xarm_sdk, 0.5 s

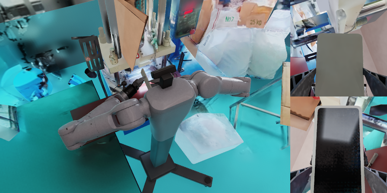R 253 -25 205, 33 94 12, 35 0 -94, 69. L 282 -8 216, 31 -94 12, -35 1 94, 69. Camera -396 307 1159, 50 -24 -83, -43 -90 0
right.set_servo_cartesian([252.8, -24.9, 205.1, -82.9, -19.0, -21.6])
right.set_gripper_position(713)
left.set_servo_cartesian([282.1, -8.0, 215.7, 82.6, -18.9, 20.4])
left.set_gripper_position(713)

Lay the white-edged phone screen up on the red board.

right.set_servo_cartesian([253.5, -25.4, 204.4, -83.0, -18.9, -21.7])
right.set_gripper_position(574)
left.set_servo_cartesian([281.8, -8.1, 216.5, 82.8, -18.6, 20.3])
left.set_gripper_position(850)
